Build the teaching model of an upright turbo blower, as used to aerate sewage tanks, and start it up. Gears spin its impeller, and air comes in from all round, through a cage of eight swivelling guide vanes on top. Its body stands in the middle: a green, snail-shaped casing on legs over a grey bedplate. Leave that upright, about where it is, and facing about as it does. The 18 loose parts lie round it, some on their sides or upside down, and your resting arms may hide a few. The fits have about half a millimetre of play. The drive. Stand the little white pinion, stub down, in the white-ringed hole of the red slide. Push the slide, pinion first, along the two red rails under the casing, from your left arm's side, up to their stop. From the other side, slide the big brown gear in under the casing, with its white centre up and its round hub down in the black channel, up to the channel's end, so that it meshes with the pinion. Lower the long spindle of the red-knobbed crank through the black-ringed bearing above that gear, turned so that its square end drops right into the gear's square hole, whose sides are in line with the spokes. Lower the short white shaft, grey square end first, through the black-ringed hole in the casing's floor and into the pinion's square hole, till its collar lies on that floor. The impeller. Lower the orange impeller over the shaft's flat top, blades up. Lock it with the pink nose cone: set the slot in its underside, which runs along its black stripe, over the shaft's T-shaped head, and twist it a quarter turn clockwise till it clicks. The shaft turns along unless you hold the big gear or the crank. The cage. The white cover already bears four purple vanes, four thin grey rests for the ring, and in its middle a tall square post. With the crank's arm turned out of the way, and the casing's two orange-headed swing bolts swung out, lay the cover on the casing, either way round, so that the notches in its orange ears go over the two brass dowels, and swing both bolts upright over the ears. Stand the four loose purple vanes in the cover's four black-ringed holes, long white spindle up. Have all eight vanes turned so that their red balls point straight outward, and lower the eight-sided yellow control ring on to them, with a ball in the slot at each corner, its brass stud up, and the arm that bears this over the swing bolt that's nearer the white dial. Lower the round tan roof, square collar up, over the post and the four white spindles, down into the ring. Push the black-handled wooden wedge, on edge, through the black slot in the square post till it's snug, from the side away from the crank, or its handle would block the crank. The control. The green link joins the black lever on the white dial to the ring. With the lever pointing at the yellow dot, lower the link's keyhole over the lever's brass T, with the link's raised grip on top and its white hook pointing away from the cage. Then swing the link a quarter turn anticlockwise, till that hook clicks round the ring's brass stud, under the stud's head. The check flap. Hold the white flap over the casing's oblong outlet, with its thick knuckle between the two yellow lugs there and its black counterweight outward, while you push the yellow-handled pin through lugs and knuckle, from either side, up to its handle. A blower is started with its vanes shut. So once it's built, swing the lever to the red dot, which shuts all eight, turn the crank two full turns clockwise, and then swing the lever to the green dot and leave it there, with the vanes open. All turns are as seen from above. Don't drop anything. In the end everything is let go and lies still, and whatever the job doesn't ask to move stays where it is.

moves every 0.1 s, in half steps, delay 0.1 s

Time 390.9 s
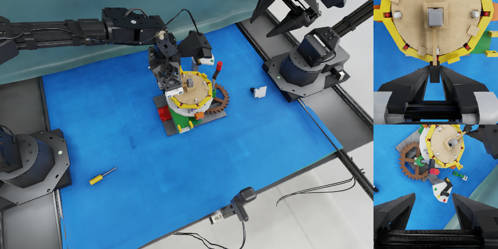C563 R549588362445582482417450525052 L492628342507600503536500407013

L497500497
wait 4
L502500501
L507498502501500498490
L509500502501500496490
L509500504503500495490
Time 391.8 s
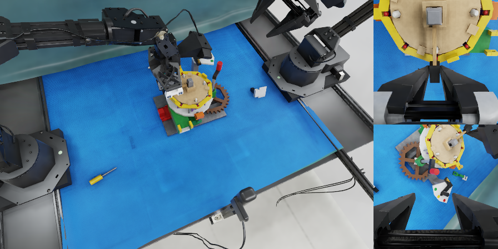C563 R549588362445582482417450525052 L492628341506600503536500407013

L507500504
L507498504
L506498507
L505500505
L505500505
L506498507
L505498505
L504500505
L504500505
L503498503
